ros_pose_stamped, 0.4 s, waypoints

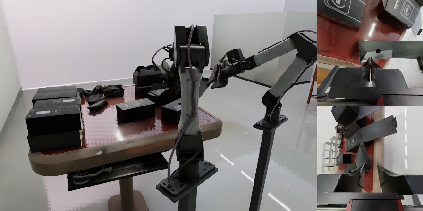R 340 -259 131, 87 10 -48, -24 -77 -60, 40. L 336 40 144, 58 -18 -79, 12 -94 31, 0. Camera -371 769 469, 70 -62 -36, -67 -74 -1
right_pose: {position: {x: 0.3402, y: -0.2589, z: 0.1313}, orientation: {x: -0.816, y: 0.268, z: -0.465, w: 0.214}}
right_gripper: {position: 0.0402}
left_pose: {position: {x: 0.3355, y: 0.0403, z: 0.1443}, orientation: {x: 0.941, y: 0.105, z: 0.294, w: 0.131}}
left_gripper: {position: 0.0000}

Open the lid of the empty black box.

right_pose: {position: {x: 0.3414, y: -0.2613, z: 0.0968}, orientation: {x: -0.795, y: 0.336, z: -0.434, w: 0.260}}
right_gripper: {position: 0.0400}
left_pose: {position: {x: 0.3392, y: 0.0389, z: 0.1453}, orientation: {x: 0.937, y: 0.106, z: 0.305, w: 0.133}}
